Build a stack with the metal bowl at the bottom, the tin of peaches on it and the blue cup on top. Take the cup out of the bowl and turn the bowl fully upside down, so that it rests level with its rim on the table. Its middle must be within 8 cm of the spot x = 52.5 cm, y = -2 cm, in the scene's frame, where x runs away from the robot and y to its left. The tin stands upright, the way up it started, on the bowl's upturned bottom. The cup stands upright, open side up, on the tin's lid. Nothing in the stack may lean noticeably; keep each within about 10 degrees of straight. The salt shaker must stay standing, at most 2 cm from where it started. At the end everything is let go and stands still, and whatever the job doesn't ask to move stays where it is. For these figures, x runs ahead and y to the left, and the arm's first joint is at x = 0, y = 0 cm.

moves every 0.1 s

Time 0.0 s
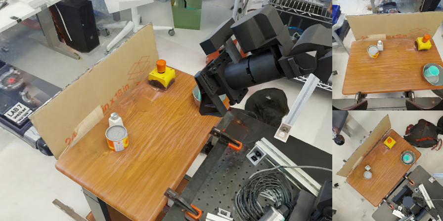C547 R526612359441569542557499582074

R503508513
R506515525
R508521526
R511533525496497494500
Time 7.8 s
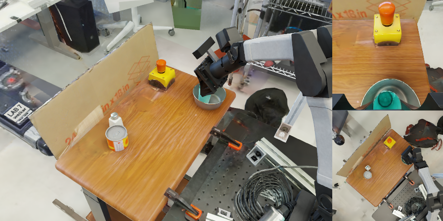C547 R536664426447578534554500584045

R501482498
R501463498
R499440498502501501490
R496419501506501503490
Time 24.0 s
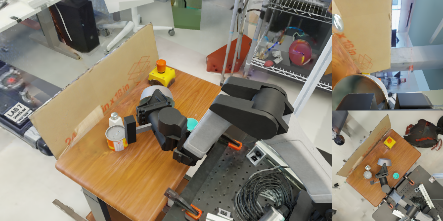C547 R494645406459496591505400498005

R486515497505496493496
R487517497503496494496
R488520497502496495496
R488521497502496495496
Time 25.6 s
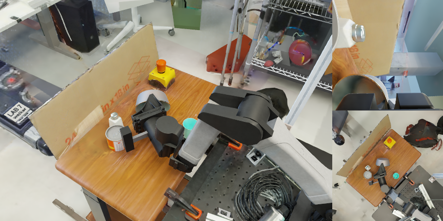C547 R490649405455492589499400491005

R500507500
R501507500
R501507500
R502507500
R502506500
R502506500
R502506500
R502509496498500499509
R503513493
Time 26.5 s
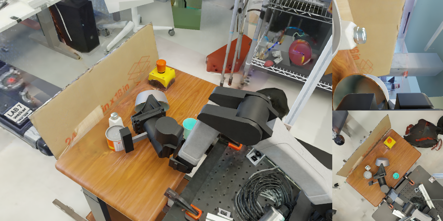C547 R489650405454492588500400491005

R503514487496500499500
R505516484495501499500
R505515485495501498500
R507515485495501499509
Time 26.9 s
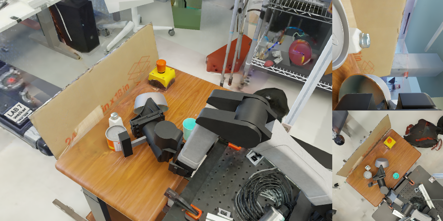C547 R488651402454493588500400492007

R508515486494501499500
R507516484494501499500
R507514487494501499509
R507514488494501499500
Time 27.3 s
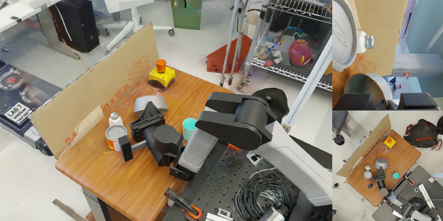C547 R489652398454494588499400493010

R507513488494501500500
R507512488494501500509
R507511490494501500500
R506510493495501500514
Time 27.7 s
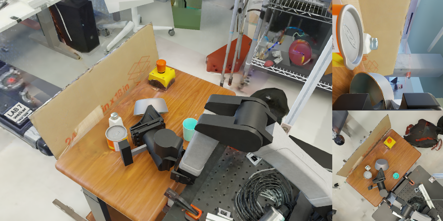C547 R489655396453497588498400496016

R507507497496501501500
R507501499498501502496
R504488501501501503495
R503487501501501502495
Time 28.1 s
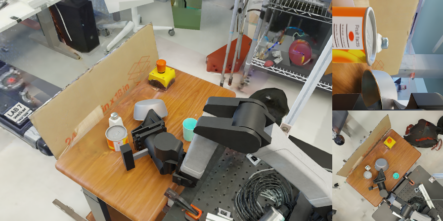C547 R490658395453501588497400499023

R503489501500501501495
R503490501500501501495
R501490501501501502495
R501493501501501501495
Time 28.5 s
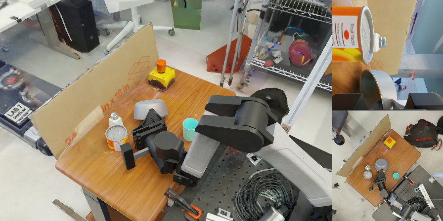C547 R490657395453501588497400499021

R501494501501501501495
R500495501501501501495
R500496501500501501509
R500498500
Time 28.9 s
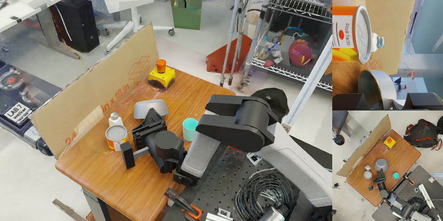C547 R490656395453500588498400499020

R500498501
hold
R500498501
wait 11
R499498501500499500507
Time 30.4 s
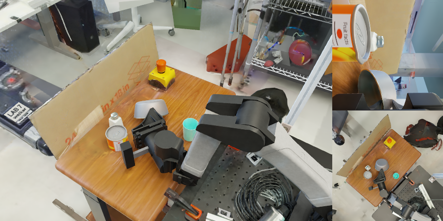C547 R490657395454501589498400500021

R499498502499499500507
R498499502494499500517
R498498502490499501512
R498498502487499503520
